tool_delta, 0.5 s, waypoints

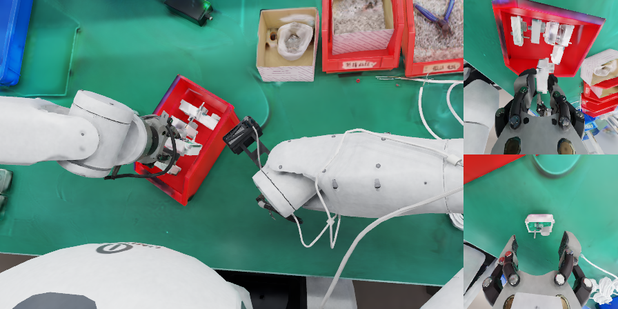R -80 769 143, -20 95 23, 77 1 64, 88. L -280 664 186, 3 98 21, 43 -20 88, 21. Camera 850, -22 95 22, 97 23 0

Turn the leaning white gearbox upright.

R499499501500500500499 L513514503492495508479
